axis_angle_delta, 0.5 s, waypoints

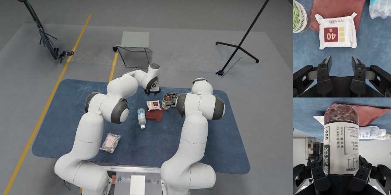R 554 -214 126, 0 97 -25, -100 1 0, 63. L 632 -100 97, 0 0 -100, -11 99 0, 42. Camera -115 -35 1162, 56 -2 -83, 1 -100 3

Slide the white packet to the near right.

right position: 0.7 0.2 -2.2; rotation: 0.36 -0.53 -0.77 0.4; gripper: 3.0
left position: 1.2 -0.9 -4.6; rotation: 0.05 0.00 1.00 1.1; gripper: 4.2
